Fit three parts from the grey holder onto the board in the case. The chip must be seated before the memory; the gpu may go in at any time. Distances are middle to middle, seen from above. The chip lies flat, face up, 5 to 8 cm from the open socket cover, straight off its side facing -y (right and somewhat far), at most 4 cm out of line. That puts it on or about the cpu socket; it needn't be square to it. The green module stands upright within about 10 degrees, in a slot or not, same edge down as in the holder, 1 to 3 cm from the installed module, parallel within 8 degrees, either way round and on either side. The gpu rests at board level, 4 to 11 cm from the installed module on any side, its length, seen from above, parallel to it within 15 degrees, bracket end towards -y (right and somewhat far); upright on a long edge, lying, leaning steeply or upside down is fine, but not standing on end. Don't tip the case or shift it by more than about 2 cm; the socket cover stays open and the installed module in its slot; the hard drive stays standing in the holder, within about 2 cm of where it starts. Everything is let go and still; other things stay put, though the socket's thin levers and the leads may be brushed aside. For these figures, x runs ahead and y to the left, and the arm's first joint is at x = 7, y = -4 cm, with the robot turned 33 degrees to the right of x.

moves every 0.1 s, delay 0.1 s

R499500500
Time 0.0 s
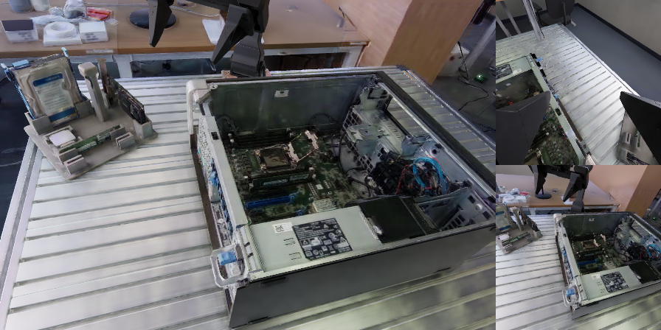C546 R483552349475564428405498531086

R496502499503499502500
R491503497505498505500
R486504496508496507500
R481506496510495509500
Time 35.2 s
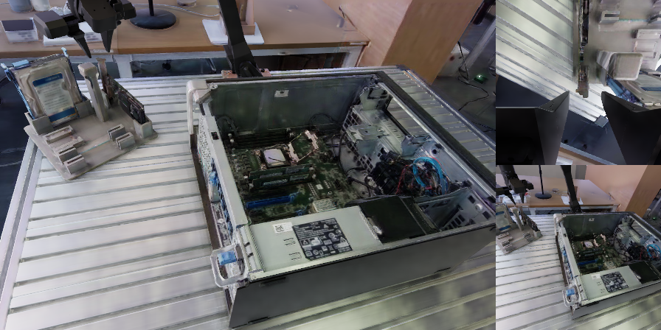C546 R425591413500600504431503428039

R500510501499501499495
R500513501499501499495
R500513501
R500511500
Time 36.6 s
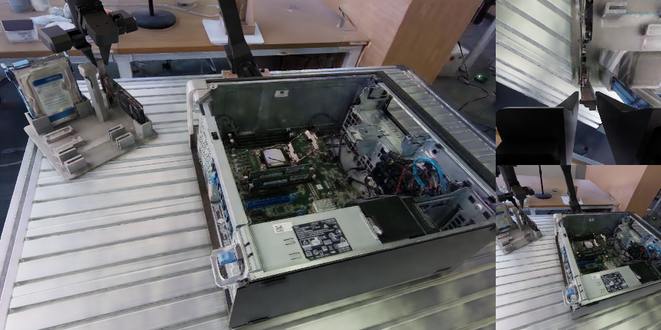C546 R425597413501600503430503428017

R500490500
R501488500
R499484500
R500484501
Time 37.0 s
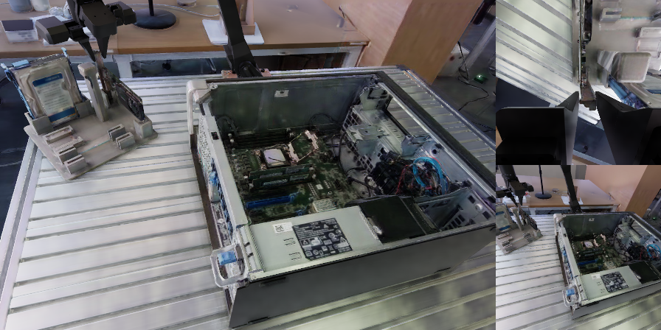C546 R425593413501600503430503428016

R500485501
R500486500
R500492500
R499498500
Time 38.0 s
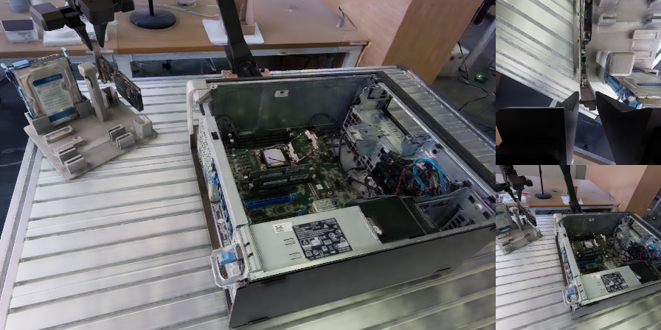C546 R425587413501600503430503428016

R506442509495500521490
R513430513494500526490
R516434513495500524490
R514456510497500516490
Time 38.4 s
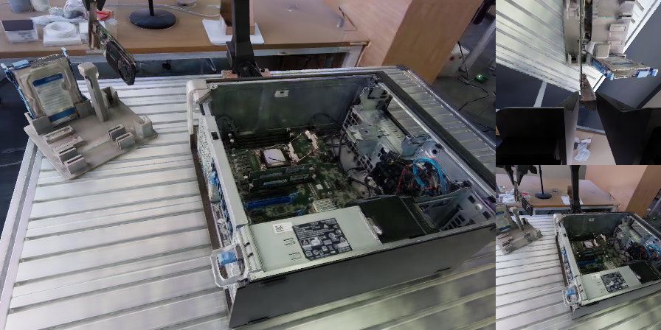C546 R427567416477597498432482429016

R507481505499500507490
R502497501
hold
hold
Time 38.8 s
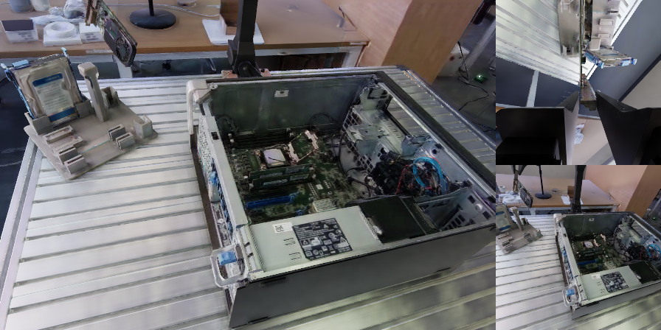C546 R431556418463593495435471429016

hold
R501500497499499500490
R501499489499497501490
R501497477499495501490
R503494465497492502490
R507492455496489503490
R512492447496487502490
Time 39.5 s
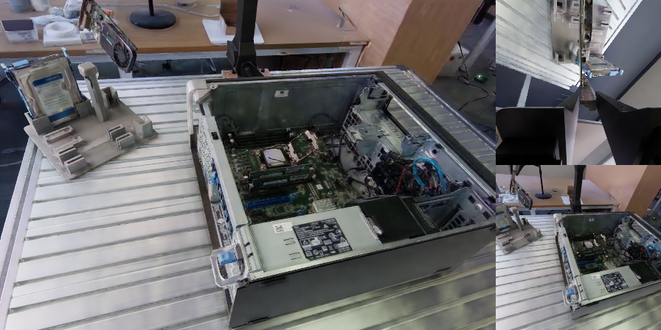C546 R432554408462592490443468424016

R518491438495485502490
R526490433494484502490
R534489430494483502490
R543488429493482501490
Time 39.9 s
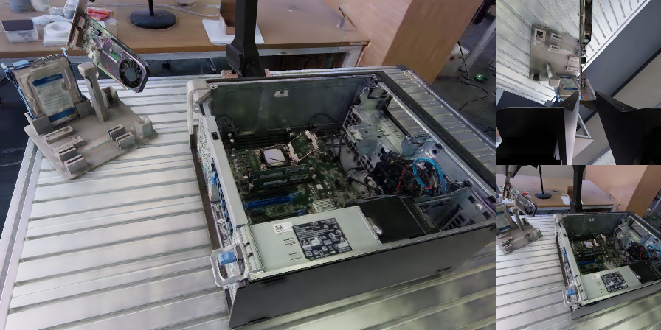C546 R440551382463590475461461416016

R552488430492481500490
R561488435492480499490
R569488440493480499490
R573488448493481498490
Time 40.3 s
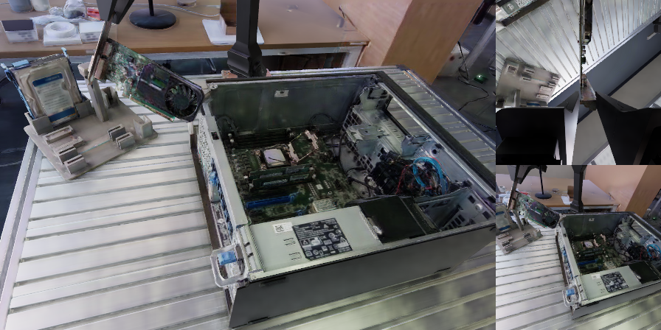C546 R461546354472586458485452413016

R576489456493482497490
R575489465493483497490
R573489473494484497490
R568491481495485496490
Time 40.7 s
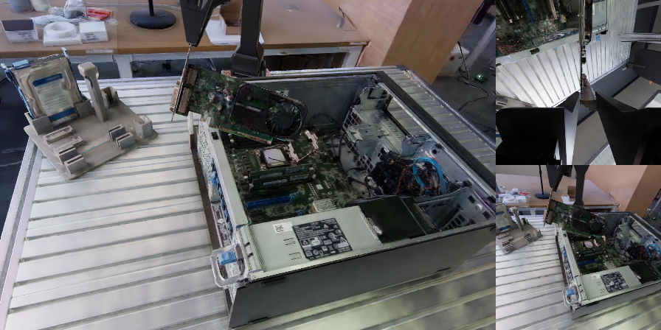C546 R491542336487582445505445417016

R559492488496487496490
R548494493497490497490
R536495495498493498490
R521497498499496499490
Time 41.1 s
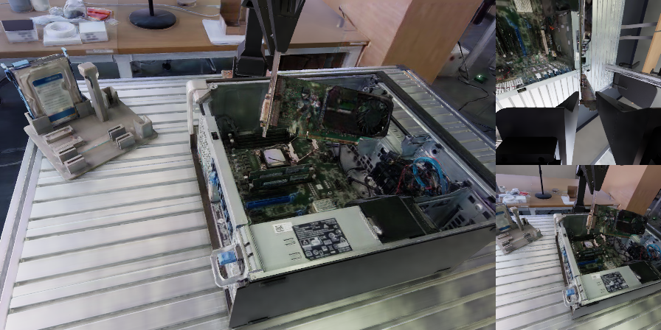C546 R514540331501580439516440421016

R508499499
hold
hold
hold
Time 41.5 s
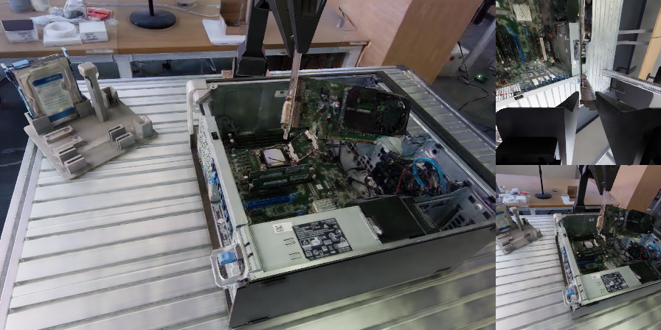C546 R517539331502579439518440422016

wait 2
R499515496505500500490
R496552489518499502490
R492594487532499504490
R490616496541498504490
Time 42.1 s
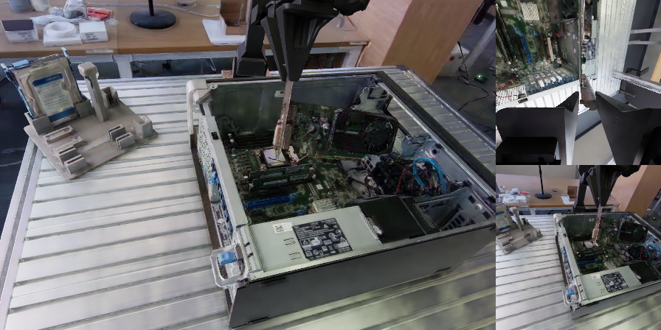C546 R516552328501588452518453414016

R490605507538498503490
R492569510526498501490
R497528505511499500490
R500505501
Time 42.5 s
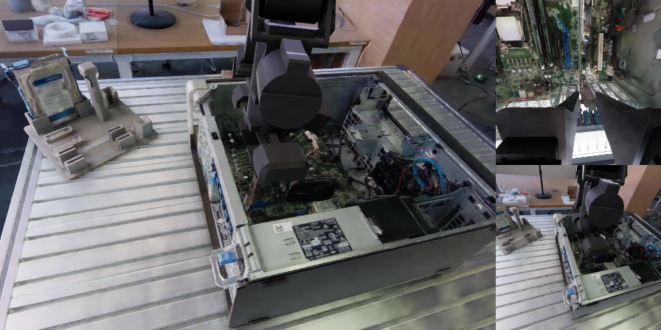C546 R513588330499600494521495402016

hold
hold
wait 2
R499504501
R500507500502500500490
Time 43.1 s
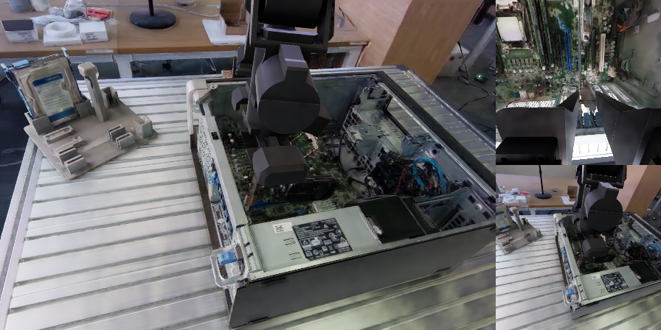C546 R513588330500600495522495402016

R500507500
R500506500502500500490
R500506501
R500505499502500500490
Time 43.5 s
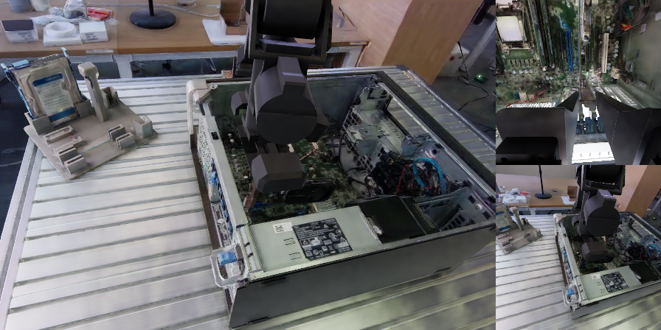C546 R513590331500600497522497402016

R501504500
R500504500
R500504500501500500490
R500505500
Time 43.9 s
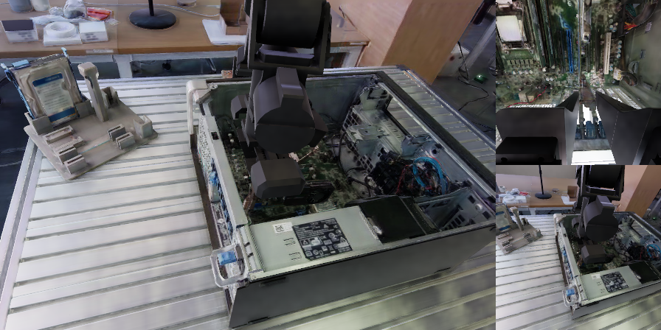C546 R513592330500600499522499402016

R500504500501500500490
R500505500502500500490
R500505500
R500503500
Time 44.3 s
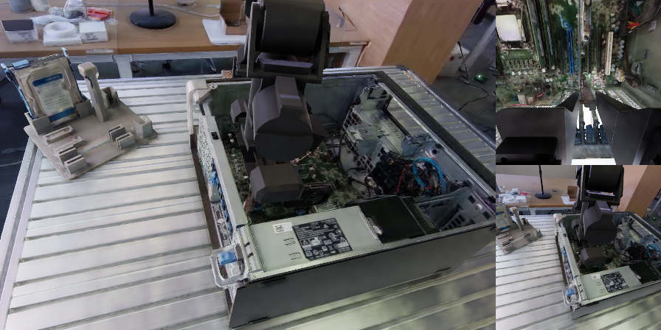C546 R513594330499600501522501402016

R500503500
R500503500
R499503500
R500502500500500500531
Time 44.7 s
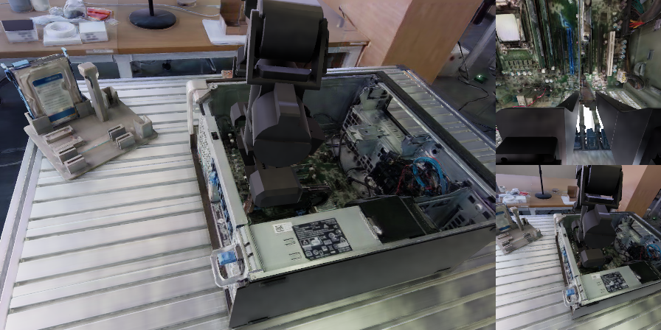C546 R513596331500600502521502402016

R500501500500500500531
R500500500500500500528
R500501500501500500507
hold
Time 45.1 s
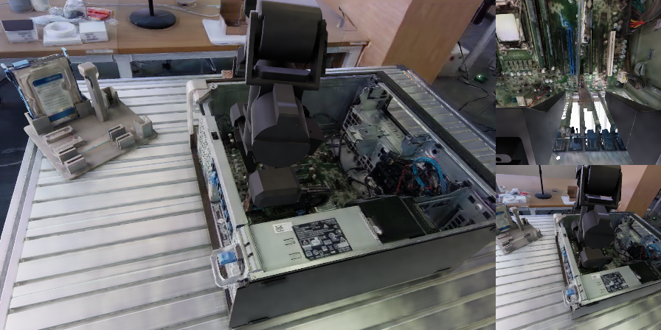C546 R513596331500600502521502402049

hold
hold
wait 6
R500494500498500500500
R499488500497500500500
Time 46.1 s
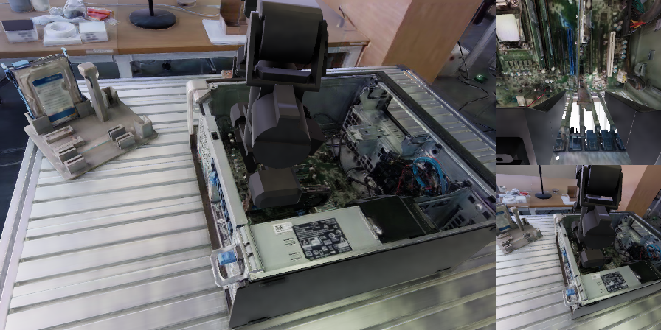C546 R513596331500600502521502402048

R499485501497500500500
R499490501
R499490502498500500500
R499487503497500500500
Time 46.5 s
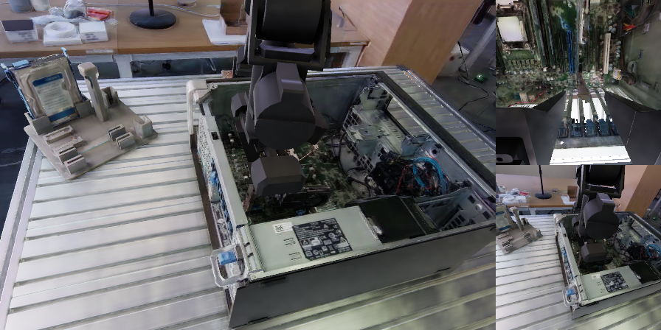C546 R513591331500600499521499402048

R499485504496500500500
R499486504496500500500
R499486504496500500500
R499491503
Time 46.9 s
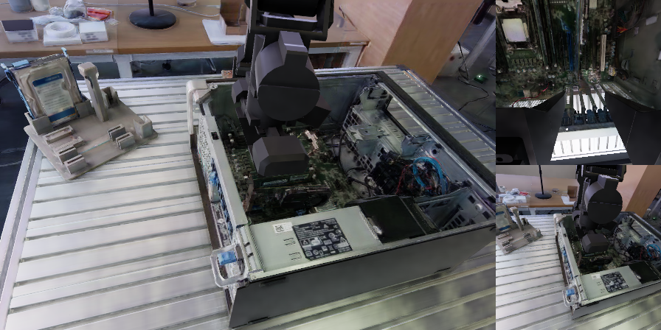C546 R513585332500600493521493403048

R498491505498500500500
R498490506498500500500
R498487507497500500500
R498487507497500500500
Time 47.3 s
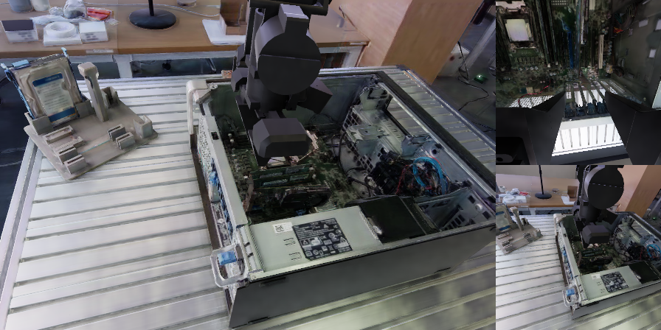C546 R512581334500599489521490403048

R498488507497500500500
R498488507
R499494504
R499498501
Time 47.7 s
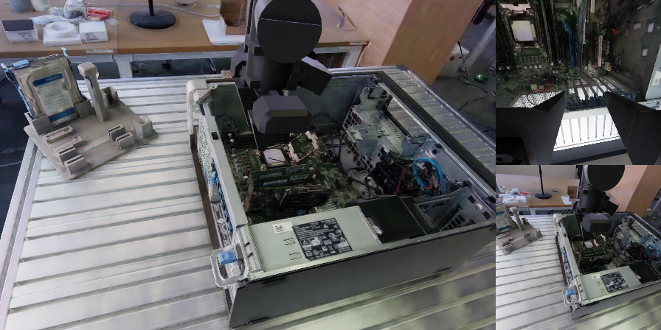C546 R511576336500599486521486403048

hold
hold
hold
hold
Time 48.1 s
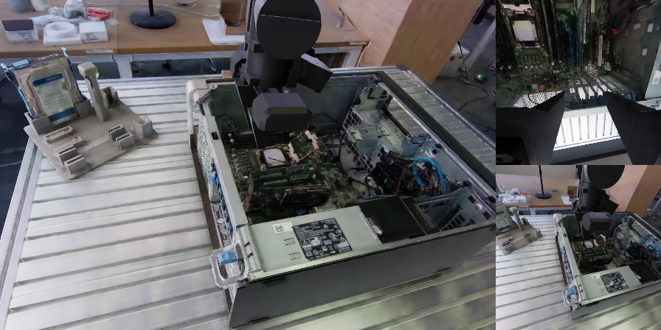C546 R511576336500599486521486403048

hold
hold
hold
hold
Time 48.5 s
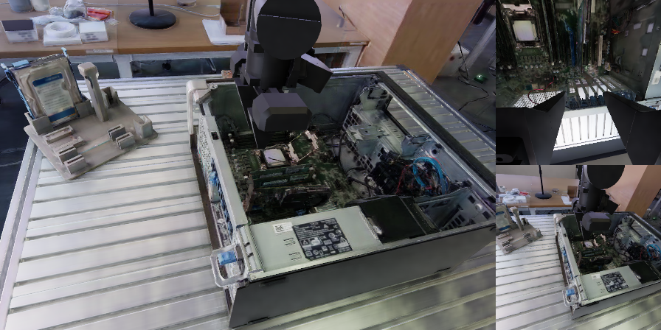C546 R511576336500599486521486403048

hold
hold
hold
hold
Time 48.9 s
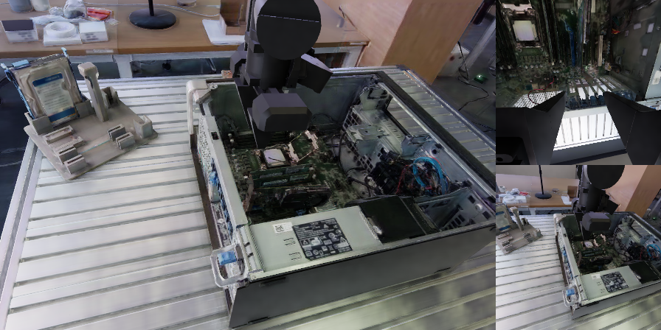C546 R511576337500599486521487403048

done
